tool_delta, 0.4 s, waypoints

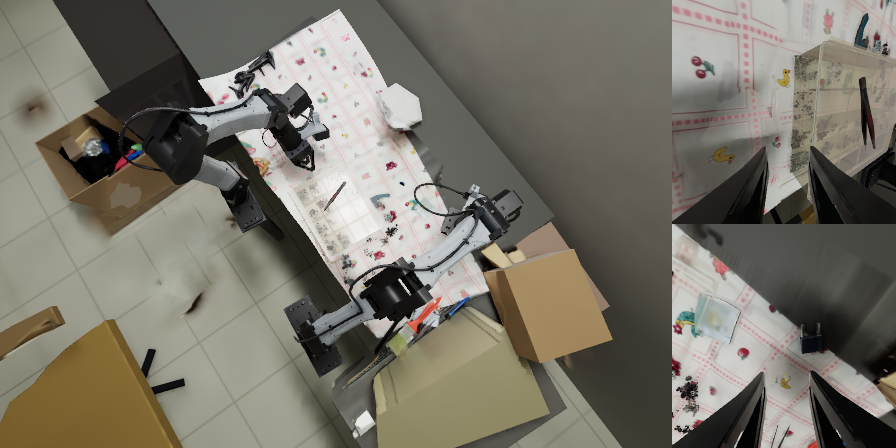R 324 941 162, 4 99 11, 91 1 -42, 39. L -81 956 356, 42 84 -35, 44 -52 -73, 37. Camera 1016, 0 98 18, 100 0 0

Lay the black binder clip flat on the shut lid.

R501531541502504490501 L500500500500500500499
